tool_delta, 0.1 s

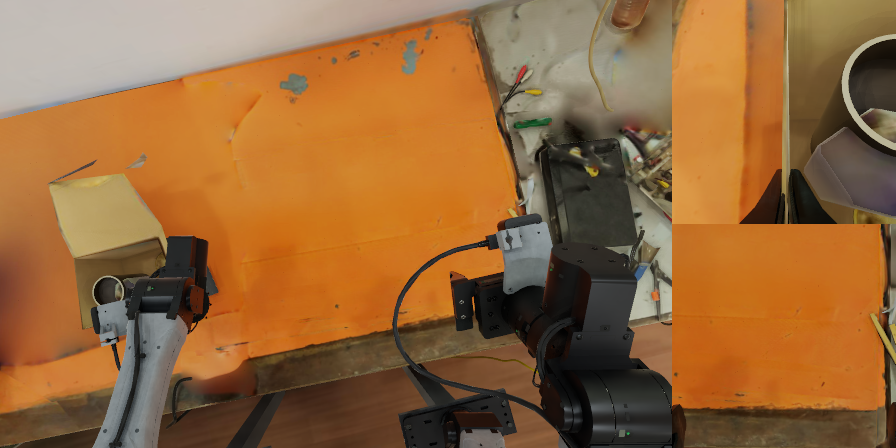R 192 578 15, -11 88 46, 98 1 22, 98. L -356 785 -54, -69 71 -13, -25 -7 97, 4. Camera 890, -2 99 13, 100 2 0

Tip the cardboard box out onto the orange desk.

L523501477500501499496
